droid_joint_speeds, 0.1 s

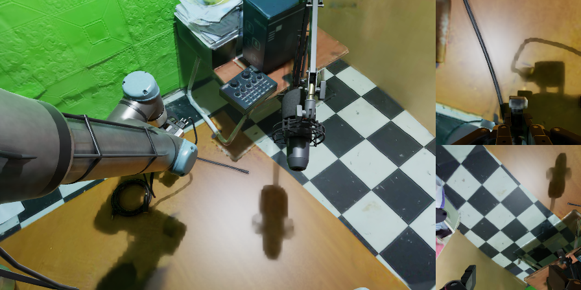R joints 44 -127 110 -94 -71 -41, 368 -365 563, 46 -1 -89, 2 100 0, 88. L joints 72 -61 122 -154 -87 -79, 535 275 85, 7 4 -100, -87 50 -5, 18. Camera 134 28 842, 48 9 -87, 13 -99 -3

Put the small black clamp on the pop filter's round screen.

[0.00, 0.00, 0.00, 0.00, 0.00, 0.00, 0.00, 0.36, 0.18, -0.29, 0.02, 0.10, 0.37, 1.00]
